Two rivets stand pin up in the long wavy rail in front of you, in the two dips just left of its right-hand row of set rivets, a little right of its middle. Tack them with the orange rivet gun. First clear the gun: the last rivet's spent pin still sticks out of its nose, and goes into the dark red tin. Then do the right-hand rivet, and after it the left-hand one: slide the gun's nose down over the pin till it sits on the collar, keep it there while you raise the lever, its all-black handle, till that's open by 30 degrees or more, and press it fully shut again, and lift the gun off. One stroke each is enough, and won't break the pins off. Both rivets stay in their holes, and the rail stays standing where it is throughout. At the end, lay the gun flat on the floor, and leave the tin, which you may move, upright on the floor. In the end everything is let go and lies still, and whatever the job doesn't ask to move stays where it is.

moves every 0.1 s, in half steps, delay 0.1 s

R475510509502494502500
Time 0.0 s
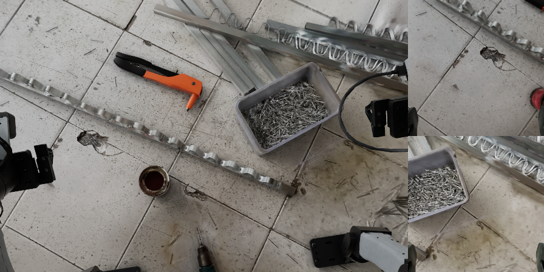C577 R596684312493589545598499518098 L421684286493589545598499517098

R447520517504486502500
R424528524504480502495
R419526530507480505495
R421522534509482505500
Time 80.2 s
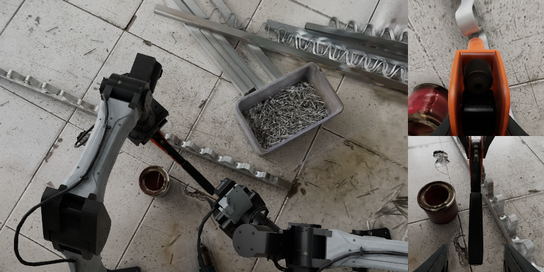C577 R511719274439553559568498573045 L474735310508599492568501573029

L500510502
L500510502
L500508502
L500508502
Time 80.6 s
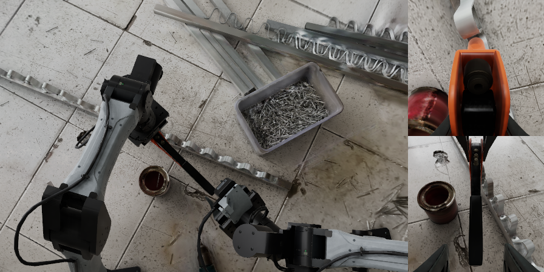C577 R511719274439553559568498573045 L474737310508599492568500573029

L500506500
L500504500
L500504500
L500500500
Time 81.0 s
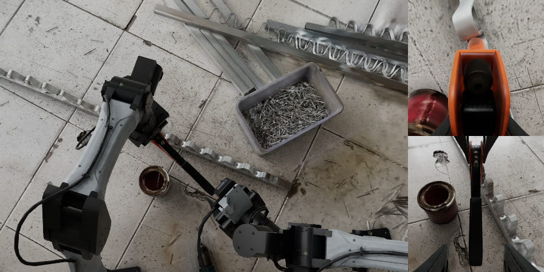C577 R511719274439553559568498573045 L474738310508599492568500573029

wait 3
L502500498
L502500496
L505500495
L509500493
L509500491
L509500489
L512500487
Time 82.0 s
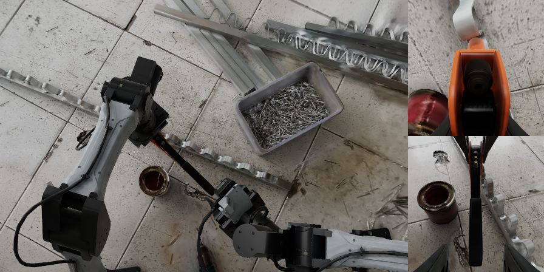C577 R511719274439553559568498573045 L474738310508599493568500573029

L514500486
L514500484
L514500484
L514500484
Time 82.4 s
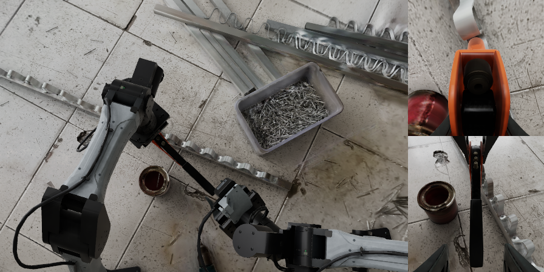C577 R511719274439553559568498573045 L474738310507600495568499574029

L514500484
L514500484
L514500484
L514500484
L514500486494502497490
